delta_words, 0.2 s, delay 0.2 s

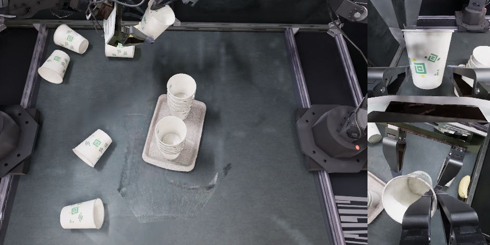R -52 462 509, -65 73 -21, -43 -11 90, 1. L -65 510 479, 86 49 13, 12 5 -99, 62. Camera 711, 4 92 40, 100 -5 0

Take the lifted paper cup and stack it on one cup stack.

R up 2 away 1 tipaway 0 close 1 L left 18 up 11 ccw 1 open 2
